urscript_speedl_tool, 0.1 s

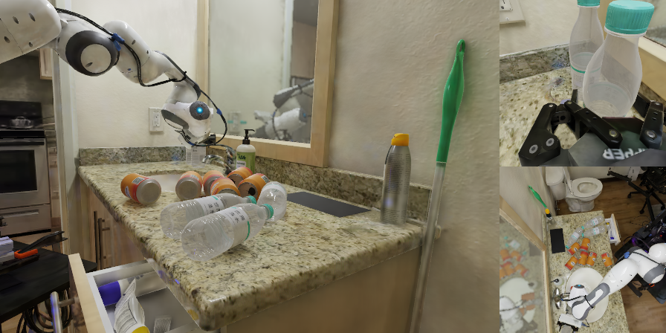R -223 112 1365, -16 41 90, 99 0 17, 78. Camera 211, 0 15 99, 100 -3 0

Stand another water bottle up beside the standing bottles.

speedl(in_tool([0.038, -0.004, -0.086, 0.00, 0.00, -0.03]), a=5)
rq_move(14)
